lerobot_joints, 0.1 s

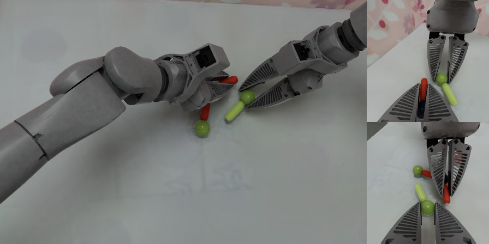R joints 27 -39 -110 -62 36 8 60, 519 -104 33, -13 50 -86, 97 25 0, 33. L joints -5 41 80 -90 -45 29 -25, 552 -53 41, 22 -65 -73, -95 -31 0, 16. Camera 285 132 799, 23 -11 -97, -8 -99 9
{"right_j1.pos": 27.3, "right_j2.pos": -38.8, "right_j3.pos": -110.4, "right_j4.pos": -61.6, "right_j5.pos": 35.8, "right_j6.pos": 8.4, "right_j7.pos": 60.1, "right_grip.pos": 27, "left_j1.pos": -4.7, "left_j2.pos": 41.4, "left_j3.pos": 79.6, "left_j4.pos": -89.7, "left_j5.pos": -44.8, "left_j6.pos": 29.5, "left_j7.pos": -25.4, "left_grip.pos": 13}

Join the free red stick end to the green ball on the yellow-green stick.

{"right_j1.pos": 27.3, "right_j2.pos": -38.8, "right_j3.pos": -110.4, "right_j4.pos": -61.6, "right_j5.pos": 35.8, "right_j6.pos": 8.4, "right_j7.pos": 60.1, "right_grip.pos": 0, "left_j1.pos": -6.3, "left_j2.pos": 41.4, "left_j3.pos": 81.7, "left_j4.pos": -84.8, "left_j5.pos": -40.7, "left_j6.pos": 23.4, "left_j7.pos": -34.1, "left_grip.pos": 0}
